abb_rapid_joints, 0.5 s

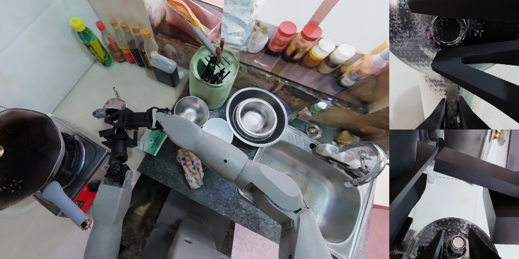R joints -62 7 91 68 42 36 -12, 379 485 194, -40 91 -6, -13 0 99, 26. L joints -33 5 22 -129 21 19 -24, 387 494 116, 79 58 -19, 59 -81 -1, 14. Camera 321 110 741, 26 12 -96, 39 -92 -1
T_ROB_R: MoveAbsJ [-61.8,6.9,90.9,67.8,41.8,35.6,-11.5], vmax, fine, tool0;
T_ROB_R: g_MoveTo 26.4;
T_ROB_L: MoveAbsJ [-33.0,5.2,22.3,-129.0,20.6,19.5,-24.1], vmax, fine, tool0;
T_ROB_L: g_MoveTo 14.4;

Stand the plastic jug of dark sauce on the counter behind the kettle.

T_ROB_R: MoveAbsJ [-60.9,-5.0,89.0,79.6,37.0,33.3,-9.4], vmax, fine, tool0;
T_ROB_R: g_MoveTo 27.2;
T_ROB_L: MoveAbsJ [-33.3,5.2,22.3,-129.2,20.8,19.1,-24.1], vmax, fine, tool0;
T_ROB_L: g_MoveTo 50.1;
